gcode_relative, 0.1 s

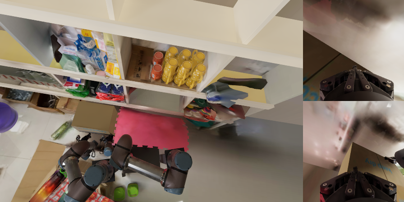R 328 310 231, 63 7 -78, -18 98 -6, 0. L 404 592 39, 67 -28 -69, -5 91 -41, 0. Camera 76 -3 1923, 34 -12 -93, -14 -99 7

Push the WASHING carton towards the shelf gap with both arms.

T2 G91 G1 X0.0 Y0.0 Z0.0 A0.0 B0.0 C0.0 S0.3
